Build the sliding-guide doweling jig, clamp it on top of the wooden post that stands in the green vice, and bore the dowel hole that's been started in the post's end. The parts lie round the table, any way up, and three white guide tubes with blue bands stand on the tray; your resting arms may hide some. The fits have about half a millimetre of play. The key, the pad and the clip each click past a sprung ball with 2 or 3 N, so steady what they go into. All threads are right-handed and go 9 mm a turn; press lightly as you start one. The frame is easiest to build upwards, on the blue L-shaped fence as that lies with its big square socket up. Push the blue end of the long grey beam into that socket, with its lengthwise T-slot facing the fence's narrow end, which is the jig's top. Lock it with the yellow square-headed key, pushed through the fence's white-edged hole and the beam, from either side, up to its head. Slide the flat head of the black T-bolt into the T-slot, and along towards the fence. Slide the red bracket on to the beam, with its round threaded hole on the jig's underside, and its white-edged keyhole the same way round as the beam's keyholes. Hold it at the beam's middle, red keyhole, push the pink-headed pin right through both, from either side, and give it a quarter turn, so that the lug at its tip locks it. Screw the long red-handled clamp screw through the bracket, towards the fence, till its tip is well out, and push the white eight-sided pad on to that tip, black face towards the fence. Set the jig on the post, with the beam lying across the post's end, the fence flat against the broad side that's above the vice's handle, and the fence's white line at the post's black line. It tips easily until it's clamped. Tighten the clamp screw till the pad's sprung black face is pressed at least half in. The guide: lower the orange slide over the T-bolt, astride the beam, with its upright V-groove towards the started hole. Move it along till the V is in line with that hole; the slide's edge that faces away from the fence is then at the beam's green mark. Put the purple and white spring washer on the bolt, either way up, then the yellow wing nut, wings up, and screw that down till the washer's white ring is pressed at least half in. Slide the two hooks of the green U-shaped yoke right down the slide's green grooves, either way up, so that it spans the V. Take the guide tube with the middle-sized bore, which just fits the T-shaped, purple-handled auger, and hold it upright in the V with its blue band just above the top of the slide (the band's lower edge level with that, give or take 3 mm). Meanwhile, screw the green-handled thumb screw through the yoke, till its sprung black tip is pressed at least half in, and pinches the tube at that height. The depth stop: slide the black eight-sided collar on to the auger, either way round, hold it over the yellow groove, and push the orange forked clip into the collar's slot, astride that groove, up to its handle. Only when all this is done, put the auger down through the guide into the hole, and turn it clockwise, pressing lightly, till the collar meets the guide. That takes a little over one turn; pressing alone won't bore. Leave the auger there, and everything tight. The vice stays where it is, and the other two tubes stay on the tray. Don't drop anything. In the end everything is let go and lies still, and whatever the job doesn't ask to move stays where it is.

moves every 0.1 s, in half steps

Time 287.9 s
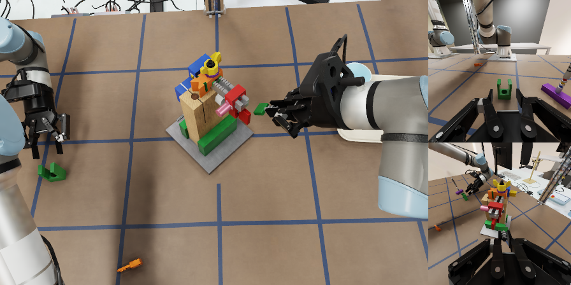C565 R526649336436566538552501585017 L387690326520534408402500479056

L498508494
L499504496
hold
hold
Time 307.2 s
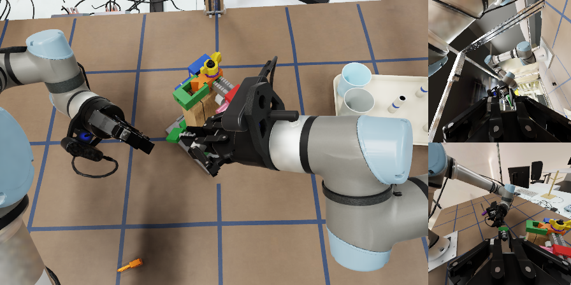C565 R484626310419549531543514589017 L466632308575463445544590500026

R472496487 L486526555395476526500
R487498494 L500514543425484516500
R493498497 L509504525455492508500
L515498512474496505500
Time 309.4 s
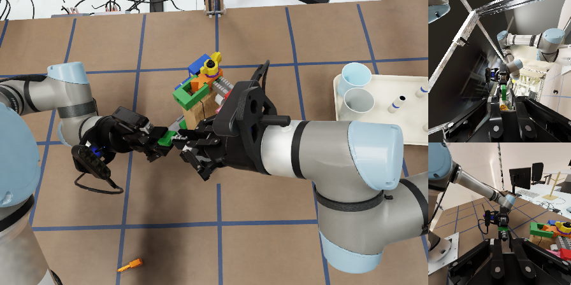C565 R481626308418548531543515589017 L477629310581451469537585463021

L502496499
L502498499500500500484
L500498500503500501490
L500498500503500501490
L500498500503500501490
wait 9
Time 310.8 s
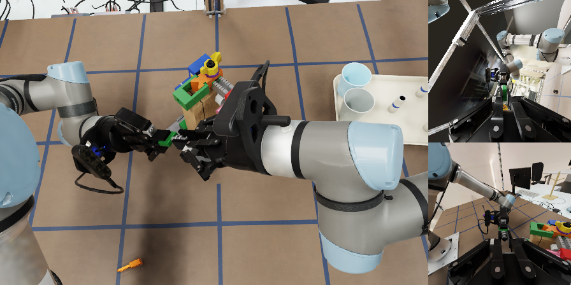C565 R482626308418548531543515589017 L478629310581451469537585464010

hold
R500500500500500500514
R500500500500500500514
R500500500500500500514
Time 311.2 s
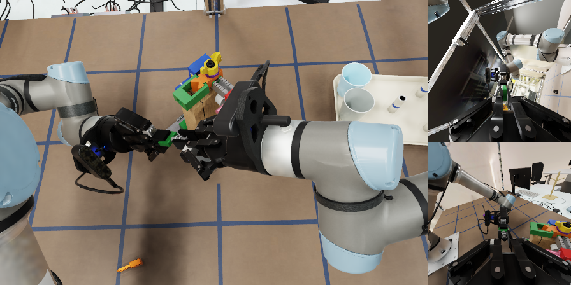C565 R482626308418548531543515589019 L478629310581451469537585464010

R500500500500500500514
R500500500500500500509
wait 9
R509494496
R520488494
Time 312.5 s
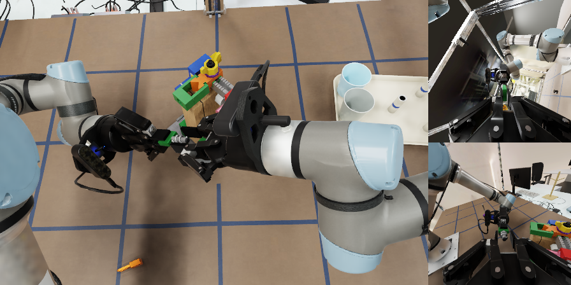C565 R482626308418548531543515589031 L478628310581451469537585464010

R542474484500500500506
R564462477500500500506
R577470490514494488506 L498502501481506503490
R584480507528488477506 L497502502463512505490
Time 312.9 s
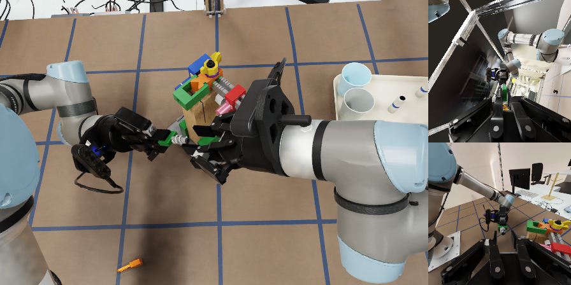C565 R488622307419549531542513590037 L478628310581451469537585462010

R586508543549476458500 L494504506426524511490
R586532575565468442500 L492508510393532516490
R595558614581452423500 L490510514365542517490
R601578642591440406500 L488512515350550516490
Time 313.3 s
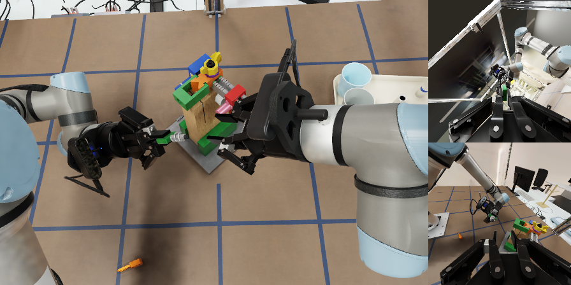C565 R499625314426558535530481594037 L477629311581446479525565429010

R617592655593424395500 L487514516339556511490
R631600661592414386500 L487514516336560506490
R648600654585402381500 L487514516334562500490
R663602648577392377500 L487514516332562494490
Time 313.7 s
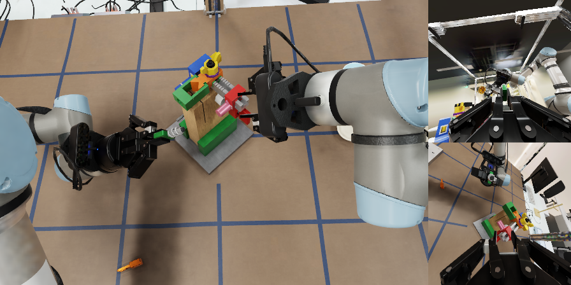C565 R512636332444573539484444581037 L475630313581441499502505400010

R679600640567382374500 L485516517334562488490
R694598633558372370500 L485516517333562484490
R708596621546360371500 L485516517335564475490
R719594614536352370500 L487516516336564470490
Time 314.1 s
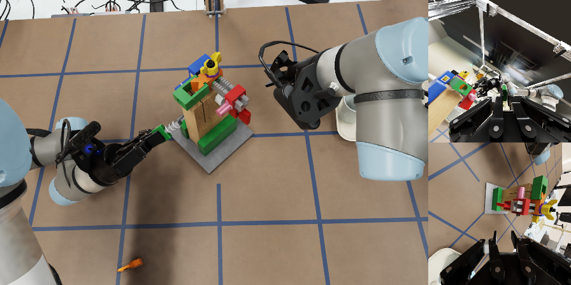C565 R531647347464585538429448549037 L474632315580443519476441423010

R732594603523342372500 L487516516336562463490
R743592595511334372500 L487516516337562457490
R753592584497324377500 L487516516338560451490
R761592574484316378500 L487518516338558447490
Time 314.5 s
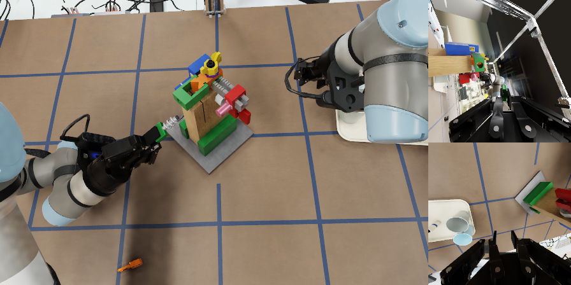C565 R553656356485594532401484501037 L472633317578449536451414485010

R770590563471308385500 L486518514339556441490
R776588554458302389500 L486518514340554436490
R784582544443296396500 L486516514341552430490
R790578536430292402500 L487516513343550426490
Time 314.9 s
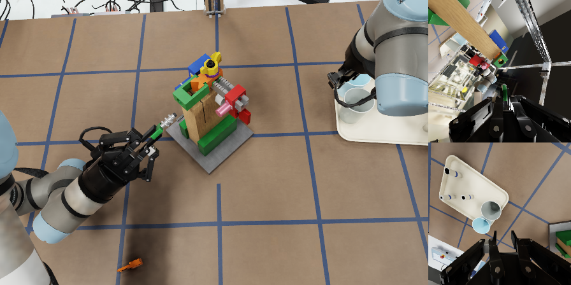C565 R576664362506597522417517447037 L470635318576459550435442550010

R779574526424298414500 L487516513344546421490
R767570519416308424500 L487516513345544418490
R731572512423338438500 L487516513345540415490
R695576508435368452500 L487516513346538413490
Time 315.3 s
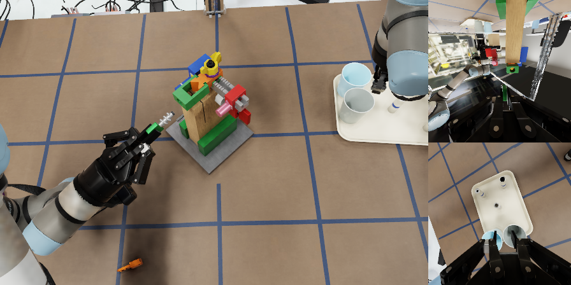C565 R600671365524597508468516407037 L469637320574470560439508579010

R648572505449404467500 L487514513348534409490
R600566503465438480500 L487514513349530406490
R559546502481466489500 L489514512349526403490
R530528502489484495500 L490516514350522400490
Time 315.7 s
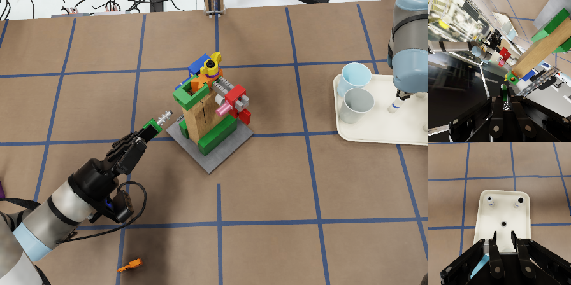C565 R614678365533594501500501400037 L467639322573482566466574559010

R516514502496492498500 L490516514350518398490
R508506502 L490516514350514398490
R506502501 L493516514352512397490
R503502501 L493516514351510395490
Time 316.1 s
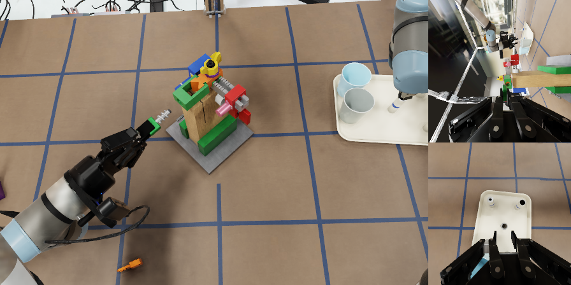C565 R615679365534594501503500400037 L466640324572493569507600502010

L503514522386506419490
L513514530420504445490
L516510528455502468490
L519506526477500484490
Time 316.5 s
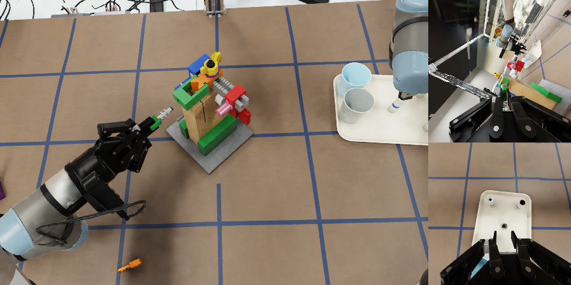C565 R615680365534594501503500400037 L467642327573500568533587465010

L515504519490500492490
L509502511
L506502506
L504502502
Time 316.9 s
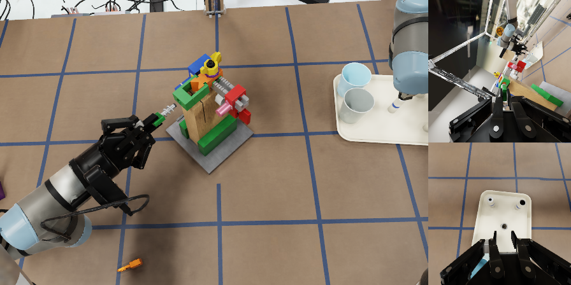C565 R615680365534594501503500400037 L468642328573500569535586463010

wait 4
R507512500
R513524498
R522544497
R530562495
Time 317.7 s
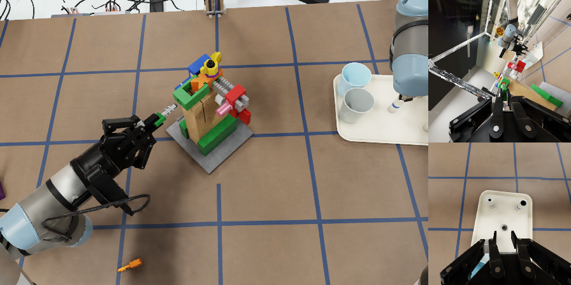C565 R617682365534594501503500400037 L469642329573500568535585462010

R530562495
R526558495
R519544497
R513532498
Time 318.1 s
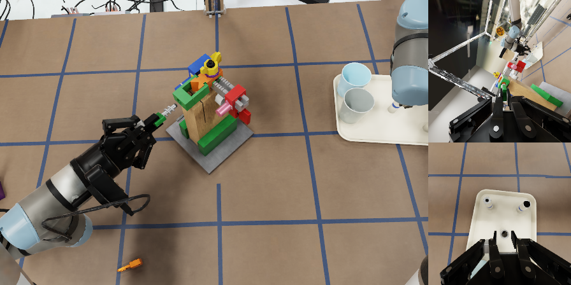C565 R620689365534594501503500400037 L469642329573500568535585462010

R509520499500500500463
R504512499500500500463
R502506499500500500463
hold
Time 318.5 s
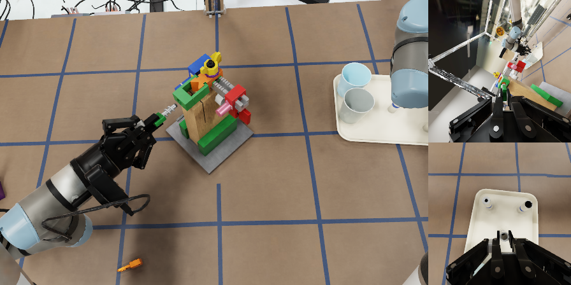C565 R621691364534594501503500400023 L469642329573500568535585462010

R500502500500500500477
R500502500500500500477
R500502500500500500477
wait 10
R499488498
R499476498
R499430498
R500384500
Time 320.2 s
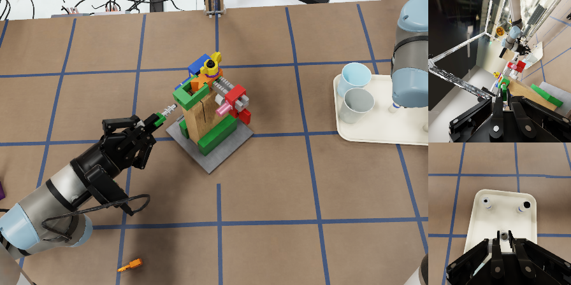C565 R621689364534594500503499400023 L469642329573500568535585462010

R499356503502502499490
R498344504503504501490
R472352502508520504490
R447362499514534510490
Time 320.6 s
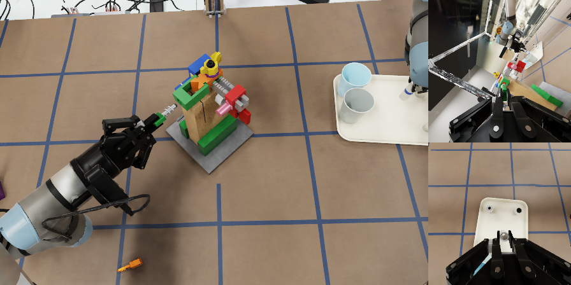C565 R620672364534594500500500400023 L469642329573500568535586462010

R398372498519554518490
R357380494524570522490
R323384493525584527490
R300386491523594528490
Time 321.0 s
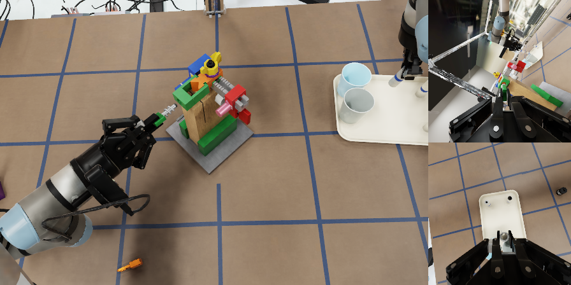C565 R605658364526597501473508404023 L469642329573500568535586462010

R289386489519600528490
R281388489515604531490
R278388487512606528490
R278388487506606527490
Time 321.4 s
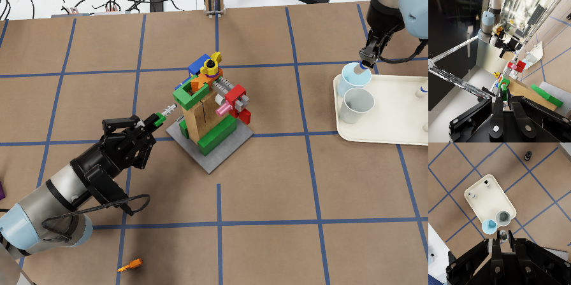C565 R580645363514599499434508425023 L469642329573500568535586462010

R276388485501608526490
R276386485497608524490
R276390485491608523490
R276392485487608520490
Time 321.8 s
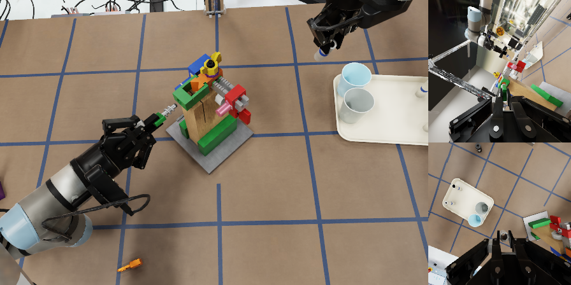C565 R553632362502600495408500462023 L469642329573500568535586462010

R276392485483610518490
R276392485479610516490
R276394481474610512490
R275396476471608510490
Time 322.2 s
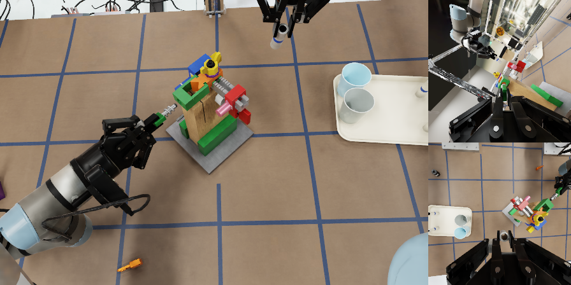C565 R527619360491599489401492507023 L469642329573500568535586462010

R277412456467608508490
R278426436463608505490
R299458417462600501490
R319484404461592499490
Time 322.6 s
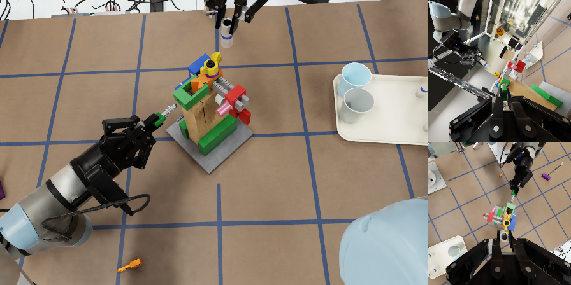C565 R501611354482596481414494550023 L469642329573500568535586462010

R360526415469572497490
R395558428476554497490
R432580452484534498490
R460584469492518498490
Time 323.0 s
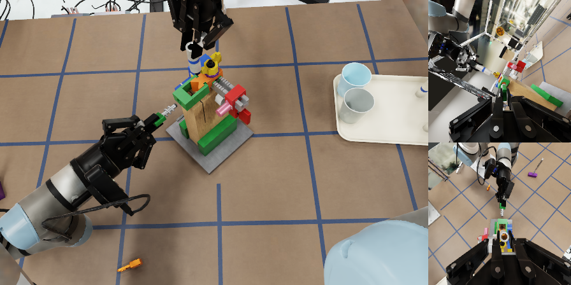C565 R487617346477594475429502571023 L469642329573500568535586462010

R478568481496510501490
R488552489
R493530493
R497516495
